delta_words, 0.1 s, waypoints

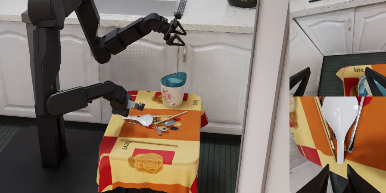R -83 996 1783, 20 81 55, -27 59 -76, 31. L 187 747 2074, 86 51 -3, -14 18 -97, 99. Base. Camera 1052, 0 46 89, 100 0 0

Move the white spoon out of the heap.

R right 6 down 8 away 4 tipaway 1 tipright 1 open 1 L right 0 tipaway 0 B499500500
